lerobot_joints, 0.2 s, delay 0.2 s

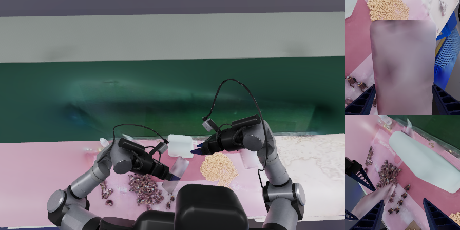R joints -50 -38 14 -104 -87 92 -79, 373 -24 267, 3 73 -68, 67 -52 -52, 56. L joints -24 55 -13 -129 92 77 66, 263 63 217, 0 -72 -69, -47 -61 64, 76. Camera 44 59 1234, 45 3 -89, 8 -100 1
{"right_j1.pos": -50.1, "right_j2.pos": -38.2, "right_j3.pos": 13.7, "right_j4.pos": -104.2, "right_j5.pos": -87.1, "right_j6.pos": 91.8, "right_j7.pos": -79.1, "right_grip.pos": 54, "left_j1.pos": -24.2, "left_j2.pos": 55.0, "left_j3.pos": -13.4, "left_j4.pos": -129.1, "left_j5.pos": 92.3, "left_j6.pos": 77.2, "left_j7.pos": 65.8, "left_grip.pos": 74}

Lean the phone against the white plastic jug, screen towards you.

{"right_j1.pos": -43.3, "right_j2.pos": -38.5, "right_j3.pos": 11.3, "right_j4.pos": -113.2, "right_j5.pos": -91.1, "right_j6.pos": 91.7, "right_j7.pos": -39.7, "right_grip.pos": 51, "left_j1.pos": -24.2, "left_j2.pos": 55.0, "left_j3.pos": -13.4, "left_j4.pos": -129.1, "left_j5.pos": 92.3, "left_j6.pos": 77.2, "left_j7.pos": 65.8, "left_grip.pos": 53}
